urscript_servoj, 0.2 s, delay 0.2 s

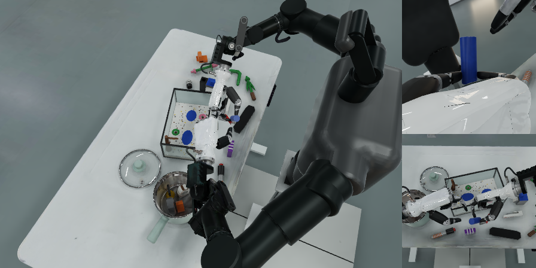R joints 69 -28 10 74 -53 49 13, 272 -14 193, -84 47 -26, 53 80 -28, 20, tips -30 103 191, -31 158 203, -32 117 142, -51 122 141, -69 129 139. L joints -53 50 -3 -103 68 17 -35, 275 40 237, -33 -86 -38, 69 -50 52, 34, tips 11 96 200, 12 161 209, 20 115 147, 38 118 146, 56 125 146. Camera 148 525 1002, 21 -46 -86, -91 -41 0
servoj([1.2060, -0.4814, 0.1811, 1.2900, -0.9264, 0.8476, 0.2196]) # right
rq_move(206) # right
set_thumb([-0.030, 0.103, 0.191]) # right
set_index([-0.031, 0.158, 0.203]) # right
set_middle([-0.032, 0.117, 0.142]) # right
set_ring([-0.051, 0.122, 0.141]) # right
set_little([-0.069, 0.129, 0.139]) # right
servoj([-0.9168, 0.8805, -0.0610, -1.7902, 1.1782, 0.2989, -0.6111]) # left
rq_move(172) # left
set_thumb([0.011, 0.096, 0.200]) # left
set_index([0.012, 0.161, 0.209]) # left
set_middle([0.020, 0.115, 0.147]) # left
set_ring([0.038, 0.118, 0.146]) # left
set_little([0.056, 0.125, 0.146]) # left

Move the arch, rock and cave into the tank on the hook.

rq_move(255) # right
set_thumb([-0.030, 0.103, 0.192]) # right
servoj([-0.9034, 0.8493, -0.0378, -1.8779, 1.2380, 0.3863, -0.4677]) # left
rq_move(155) # left
set_thumb([0.011, 0.097, 0.200]) # left
